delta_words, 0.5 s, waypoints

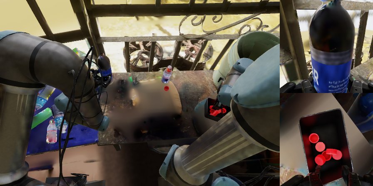R 454 768 338, 9 99 -9, -50 -3 -87, 46. L -155 746 513, 46 38 80, 86 1 -50, 62. Camera 867, 5 89 46, 100 -5 0

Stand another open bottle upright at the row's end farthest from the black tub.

R close 1 L right 3 down 1 away 1 tipaway 0 close 40
